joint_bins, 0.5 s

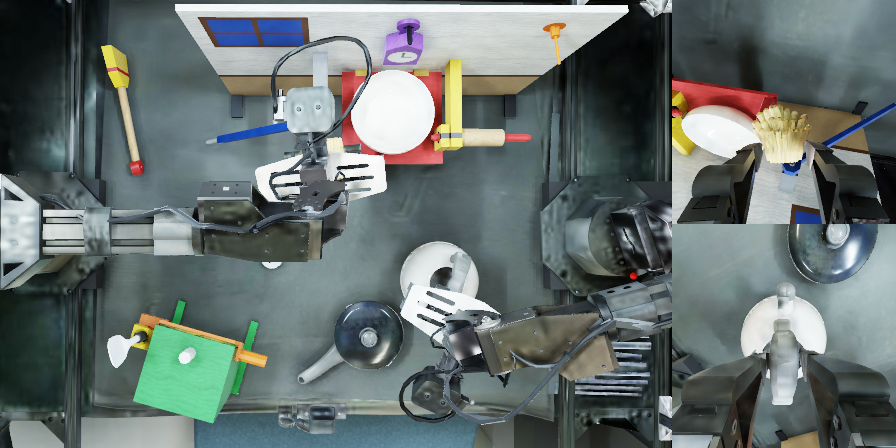R joints 18 -6 21 0 76 -47, -97 -173 169, 2 -2 -100, 40 92 -1, 24. L joints 1 20 -14 31 79 -101, 111 -5 205, 52 -10 -85, -8 98 -16, 43. Camera 1 2 868, 2 -2 -100, 1 -100 2

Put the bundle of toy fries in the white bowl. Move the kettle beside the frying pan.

112 138 125 128 121 143 1 136 166 69 147 132 181 0
